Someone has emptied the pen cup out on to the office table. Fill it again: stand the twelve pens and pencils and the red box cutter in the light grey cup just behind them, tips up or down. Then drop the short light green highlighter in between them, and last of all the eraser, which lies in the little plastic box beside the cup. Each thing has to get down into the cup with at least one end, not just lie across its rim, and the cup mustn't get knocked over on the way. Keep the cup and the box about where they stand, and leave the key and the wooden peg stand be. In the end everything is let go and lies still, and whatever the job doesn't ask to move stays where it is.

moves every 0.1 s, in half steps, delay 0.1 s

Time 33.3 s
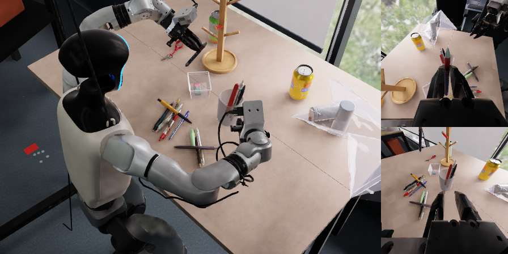C550 R539725441489539591599500512020e510698370 L508708492577552462455500410009e435688490

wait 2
R486508502492490491500 L523496487493496492492
R472516504483480482500 L542492475488492483492
R461524505477474477500 L551494466483490479492
R458528503474472478500 L547496468483490479492
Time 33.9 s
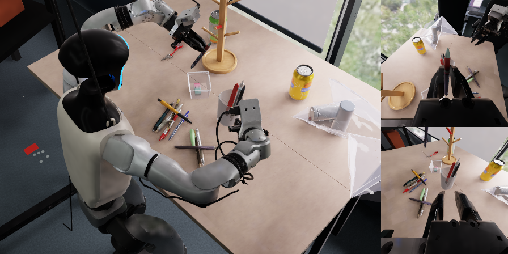C550 R537726442486545588598494519020e510697370 L513707490581545462458499409009e436689490

R458530503473472476500 L543494470485490481492
R459530504473472476500 L542494472485490481492
R459532504473470476500 L542494472485490481492
R459532504473470476500 L542492472485490481492
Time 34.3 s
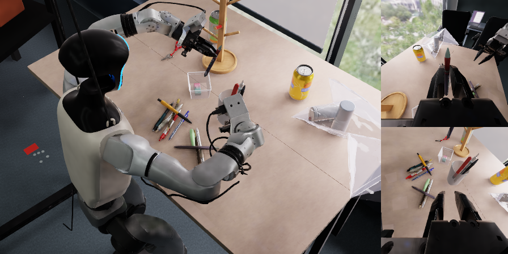C550 R530730442480560578592484536020e511696371 L520707485588533464464495407009e439694490

R458532503473470476500 L542490472486490479492
R458532503474470475500 L542492472486490479492
R458532503474470475500 L543502470486490479492
R459532504474472475500 L544510469486490479492
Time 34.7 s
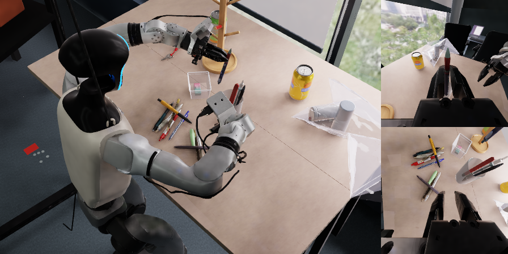C550 R523734443477573564581478555020e512695374 L528707480593519468469491405009e443699489

R459532504471472475500 L531530476491492485507
R460532502471472475500 L520546487496496492500
R463532502473472476500 L508566496
R467530500476474476500 L500582493
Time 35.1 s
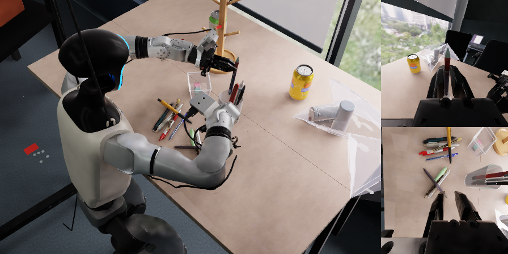C550 R516739444479585548566477571020e513694379 L534713476595510471472486405010e446706487

R476522499481482483500 L496564492
R476524499480480480500 L498560493e500542487
R472526501479476479500 L498566493e501546483
R465530503474472475500 L504566495
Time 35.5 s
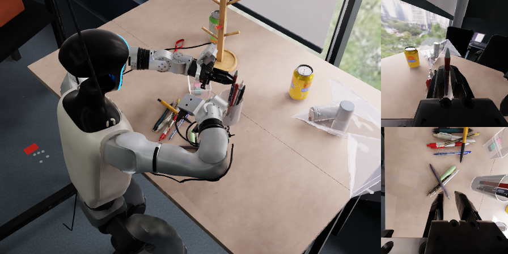C550 R510742445483592535553478582020e515693385 L533726475595511471472486405010e447712486

R467530500474472475500 L510550503
R469532501474472472500 L514536501
R470532500474474472500 L514532501
R472532501474472472500 L506522499503502502514
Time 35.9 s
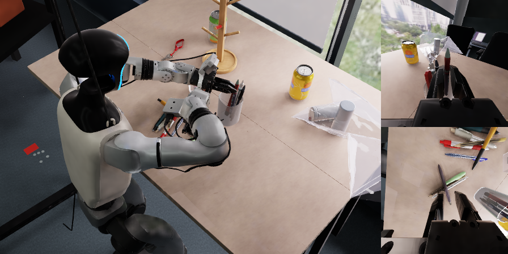C550 R503747446492598519535485593020e515693395 L535733475595509471473486405010e449718482

R476532499474474472500 L501514496503502502510
R478534499475474470500 L501492496504502501506
R483538499475474470500 L502478494
R495526496485484481500e484512541 L482460501508506506500
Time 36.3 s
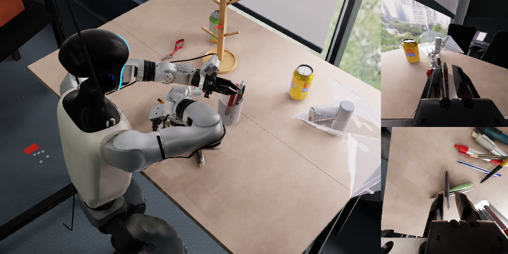C550 R497753446504600504515495599020e512693407 L536734476596510472474487404020e449717482

R507512498493494490500e493510515 L461450508511510511500
R510502500499500494500 L460456507509510512500
R503498502 L452474501507512513500
L440486509507510513500
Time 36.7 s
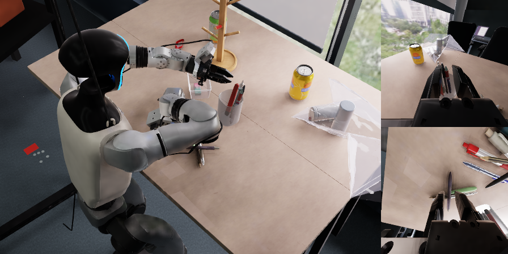C550 R497755446510599499511500599020e511694411 L530726480594517471472492404020e444711487

L441488515509508512500
L440494512506510512500
L435504516507512513500
L439504521507508513500
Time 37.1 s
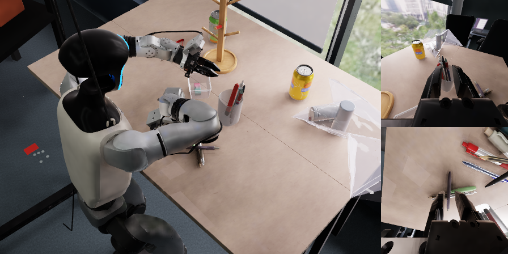C550 R497755446511599499511499599020e511694411 L520723484592525469469495405020e435706490

L438510518507508513500
L440514519507508513500
L440514522507508513500
L463512512504506508500
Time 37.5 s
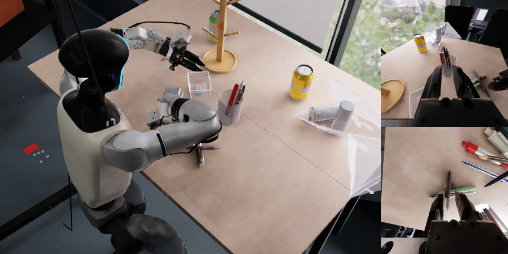C550 R497755446511599499511499599020e511694411 L509723489589533467466497406020e427702491

L467514510504506508500
L470516510504504508500
L468514516507504508500
L471516511505504506500
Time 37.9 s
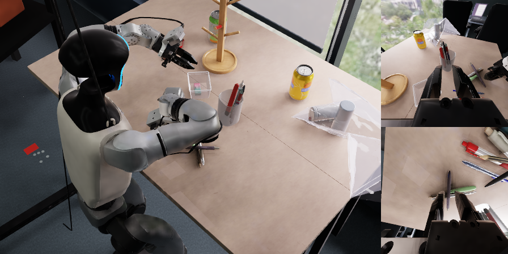C550 R497755446511599499511499599020e511694411 L503724492587536465464498407020e424700491

L475516509505504506500
L480516510505502506500
L481514508502502507500
L480516510502500507500
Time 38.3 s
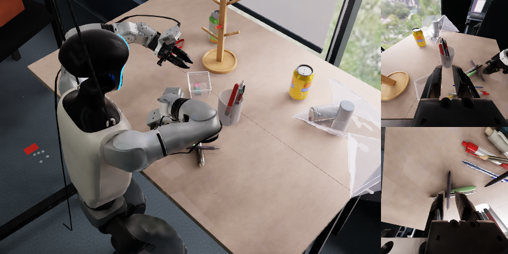C550 R497755446511599499511499599020e511694411 L500724493585538464461499408020e422699491

L479516511502500507500
L483514509504500505500
L489512504
L494512505
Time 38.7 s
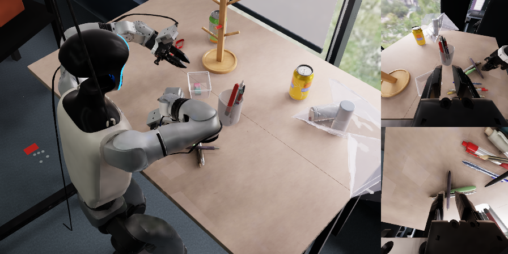C550 R497755446511599499511499599020e511694411 L498725494584540464461500408020e420699491

L495514504
L495512504
L494512501
L496510502
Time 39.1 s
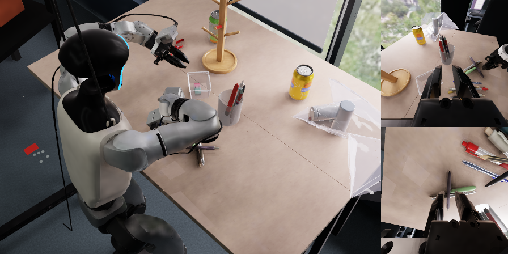C550 R497755446511599499511499599020e511694411 L498725494584541464461500408020e420699491

L497506500
hold
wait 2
R500520503
R502538504
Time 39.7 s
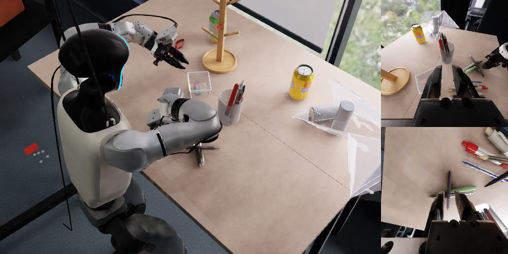C550 R497755446511599499510500599020e510694411 L497726494584541464461500408020e420699491

R503546502
R507540500
R507534500
R506528499
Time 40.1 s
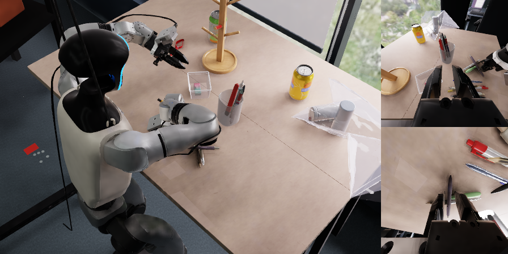C550 R497762446511599499511500599020e510698412 L497726494584542464461500408020e420699491

R504522501
R503518500
R500512500
R500506500
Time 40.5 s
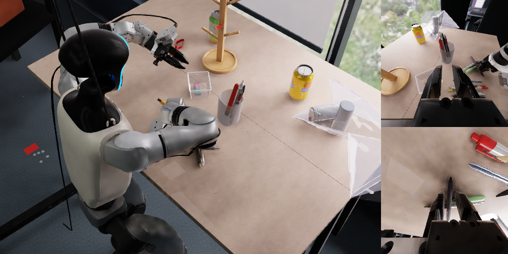C550 R498765446512599499511500599020e510701412 L497726494584542464461500408020e420699491

R498504499500500500487
R498502499500500500487
R498486499500500500486
R500472500500500500491
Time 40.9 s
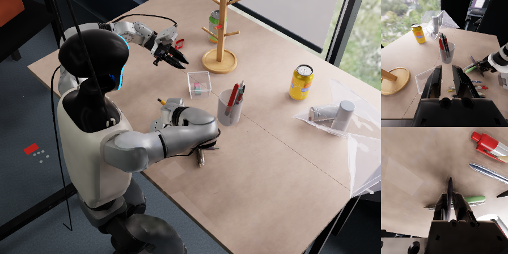C550 R498766446512599499511500599009e510700412 L497726494584542464461500408020e420699491

R501450498504506505492
R504440495509512512492
R508436496515522519492
R508436499520526526492
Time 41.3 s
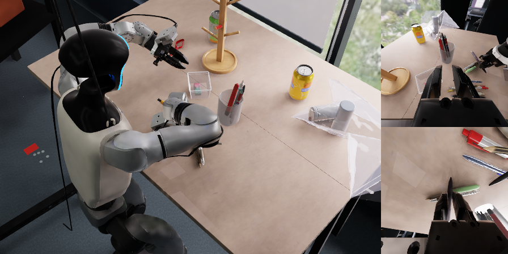C550 R500758446510599503515496599009e512696408 L497726494584542464461500408020e420699491

R510434503524528528492
R512436504524528531492
R515438507524528531492
R521438509527530531492
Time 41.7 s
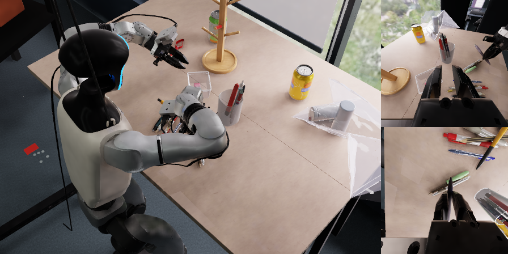C550 R504747446497599515534487593009e514693397 L497726494584542464461500408020e420699491

R527438511527530531492
R530438510527530531492
R531438512527530531492
R534438511528532529492
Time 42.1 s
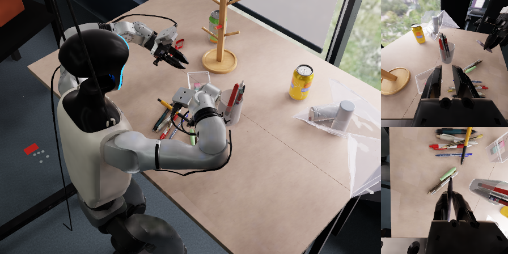C550 R510737447486594531553481583009e515692389 L497726494584542464461500408020e420699491

R536440512528532529492
R539440512528530529492
R541442512528530529492
R544442511528532529492
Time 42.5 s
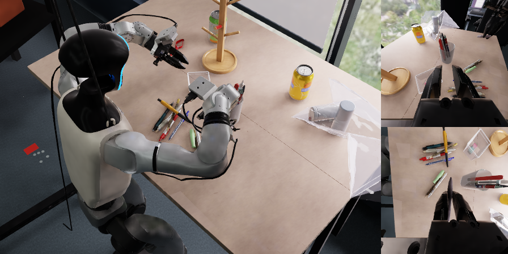C550 R517728448479586547571480568009e514692384 L497726494584542464461500408020e420699491

R546442513530532530492
R546440513530532530492
R549442512531532529492
R550442511529532528492
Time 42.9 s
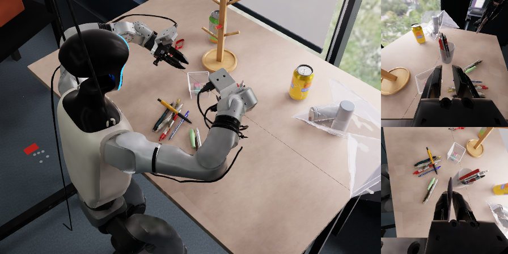C550 R525720450476574563585484550009e514692382 L497726494584542464461500408020e420699491

R551444509529532528492
R551444512531532529492
R550444513530532530492
R551446512530532530492
